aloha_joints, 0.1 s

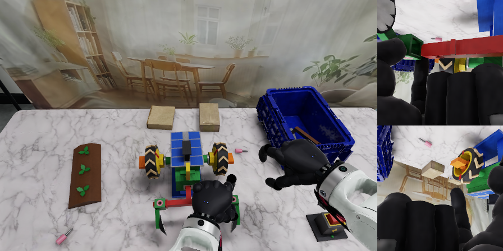R joints -117 -30 93 -126 -44 0 7, 395 -210 221, 9 54 -83, -99 -5 -14, 41, tips -24 -130 200, -11 -178 196, -30 -137 94, -13 -136 82, 2 -128 80. L joints 90 -79 -32 -100 79 40 -1, 364 -123 126, 20 -63 -75, 98 13 15, 22, tips -31 151 185, -20 171 180, -29 139 86, -18 136 76, 1 130 70. Camera 86 -10 715, 68 0 -73, -1 -100 0
[1.577, -1.386, -0.560, -1.743, 1.386, 0.696, -0.015, 0.24, -0.031, 0.151, 0.185, -0.020, 0.171, 0.180, -0.029, 0.139, 0.086, -0.018, 0.136, 0.076, 0.001, 0.130, 0.070, -2.038, -0.529, 1.615, -2.195, -0.770, 0.000, 0.122, 0.45, -0.024, -0.130, 0.200, -0.011, -0.178, 0.196, -0.030, -0.137, 0.094, -0.013, -0.136, 0.082, 0.002, -0.128, 0.080]

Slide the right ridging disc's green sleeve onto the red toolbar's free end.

[1.593, -1.371, -0.584, -1.765, 1.354, 0.682, 0.012, 0.13, -0.031, 0.151, 0.185, -0.021, 0.171, 0.180, -0.029, 0.139, 0.086, -0.018, 0.136, 0.076, 0.001, 0.130, 0.070, -2.038, -0.529, 1.615, -2.195, -0.770, 0.000, 0.122, 0.48, -0.023, -0.130, 0.200, -0.010, -0.177, 0.196, -0.030, -0.137, 0.094, -0.013, -0.136, 0.082, 0.002, -0.128, 0.080]
